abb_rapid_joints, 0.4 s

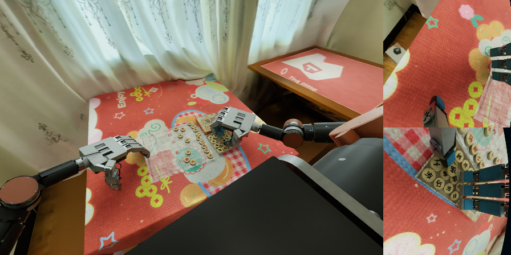R joints 112 -29 33 97 -109 -24 -23, 464 -416 30, 11 -6 -99, -99 8 -11, 24, tips -99 -67 135, -93 -103 130, -68 -119 127, -42 -134 123. L joints -129 -91 -57 63 -74 -46 -116, 526 47 34, -3 24 -97, 78 -60 -18, 145, tips -104 36 147, -158 206 126, -127 221 126, -95 234 127. Torso joints 420. Base. Head -32 46. Camera 120 -32 614, 60 -36 -71, -52 -85 0
T_ROB_R: MoveAbsJ [111.9,-29.2,32.9,96.7,-108.9,-23.6,-23.5], vmax, fine, tool0;
T_ROB_R: g_MoveTo 23.7;
T_ROB_R: Set_thumb [-98.6,-67.0,134.8];
T_ROB_R: Set_index [-93.4,-102.6,130.2];
T_ROB_R: Set_middle [-67.9,-118.8,126.9];
T_ROB_R: Set_ring [-41.7,-133.5,122.7];
T_ROB_L: MoveAbsJ [-128.6,-91.1,-56.7,62.8,-73.5,-45.6,-115.7], vmax, fine, tool0;
T_ROB_L: g_MoveTo 144.5;
T_ROB_L: Set_thumb [-103.7,35.7,147.2];
T_ROB_L: Set_index [-157.8,205.9,126.4];
T_ROB_L: Set_middle [-126.7,221.4,126.2];
T_ROB_L: Set_ring [-94.6,234.3,126.9];
Set_torso [420.1];
Set_base [0.0,0.0,0.0];
Set_head [-31.9,45.9];

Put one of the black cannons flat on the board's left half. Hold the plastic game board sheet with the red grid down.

T_ROB_R: MoveAbsJ [111.1,-29.3,32.8,96.5,-109.5,-24.7,-24.8], vmax, fine, tool0;
T_ROB_R: g_MoveTo 28.0;
T_ROB_R: Set_ring [-41.6,-133.5,122.6];
T_ROB_L: Set_thumb [-104.3,35.5,147.2];
T_ROB_L: Set_index [-157.2,205.0,127.0];
T_ROB_L: Set_middle [-126.8,221.5,126.1];
T_ROB_L: Set_ring [-94.7,234.6,126.7];
Set_head [-31.8,45.9];
